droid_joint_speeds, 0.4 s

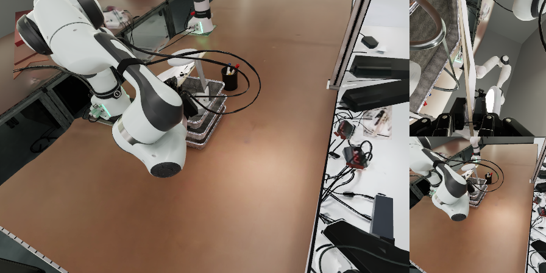R joints -40 41 12 -83 40 52 107, 461 -51 307, -52 85 -6, -38 -16 91, 10. Camera 874 -568 739, -37 57 -74, 90 43 -12

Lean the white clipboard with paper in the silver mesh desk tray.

[-0.01, -0.01, 0.00, -0.07, -0.05, 0.08, -0.13, 1.00]
